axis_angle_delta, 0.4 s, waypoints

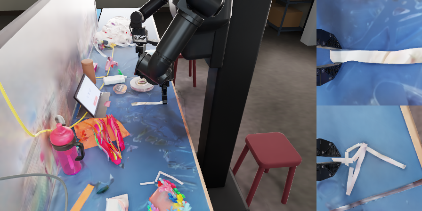R 180 -541 25, 0 1 -100, 31 95 1, 10. L 70 -104 18, -5 0 -100, -5 -100 0, 31. Camera 228 1046 815, -9 -81 -58, -99 10 0

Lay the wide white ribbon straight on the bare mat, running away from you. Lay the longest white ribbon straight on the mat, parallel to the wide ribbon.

right position: 0.0 0.0 0.2; rotation: 0.03 0.02 -1.00 0.9; gripper: 0.8
left position: 0.0 0.0 0.0; gripper: 4.7
